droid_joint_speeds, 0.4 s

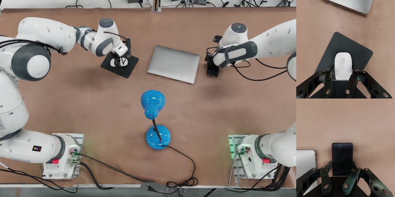R joints 21 26 -5 -129 1 156 31, 517 -367 16, 0 0 -100, -26 -97 0, 72. L joints -10 36 -17 -111 14 145 50, 543 245 17, -2 -1 -100, -100 -6 2, 57. Camera -48 40 1036, 32 1 -95, 0 -100 -2

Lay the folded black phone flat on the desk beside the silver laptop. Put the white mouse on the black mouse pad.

[0.01, 0.00, -0.01, 0.00, 0.01, 0.00, -0.01, 0.62, 0.00, 0.00, 0.00, 0.00, 0.01, 0.00, -0.01, 0.81]
